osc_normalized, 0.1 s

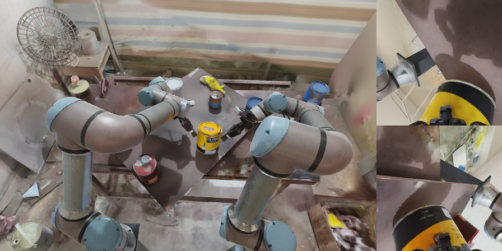R 445 -153 150, -39 77 -50, -70 10 71, 0. L 463 -10 148, -60 -62 -50, 70 -10 -71, 0. Camera -122 34 1061, 57 -1 -82, 2 -100 3

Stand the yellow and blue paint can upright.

[0.006, 0.002, -0.015, -0.002, -0.012, 0.001, 0.99, 0.006, 0.000, -0.014, -0.001, -0.009, 0.000, 1.00]
